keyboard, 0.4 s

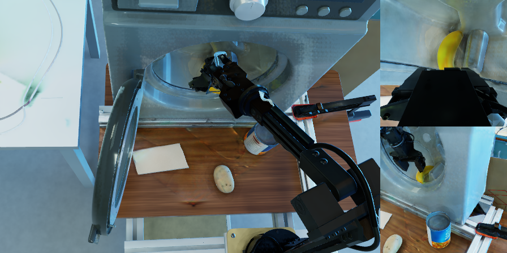R 131 657 343, 3 91 41, 96 -14 23, 45. Camera 817, 12 93 35, 99 -13 0

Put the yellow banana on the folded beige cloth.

> a1 w1 x1
